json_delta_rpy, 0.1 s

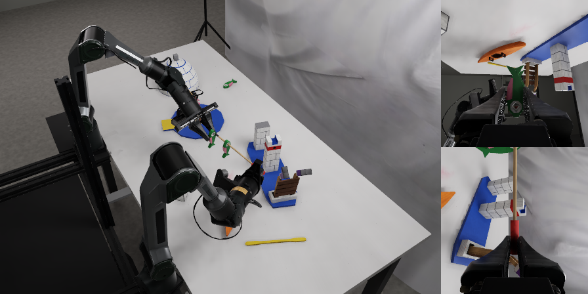R 364 -192 158, 81 54 -24, 30 -2 96, 11. L 321 19 164, 21 -80 -56, 97 24 2, 25. Camera -127 -825 1009, 36 63 -69, 86 -50 0

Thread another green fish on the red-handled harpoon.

{"right": {"position": {"x": 0.2, "y": -0.4, "z": -0.1}, "grip": 0.00}, "left": {"grip": 0.14}}
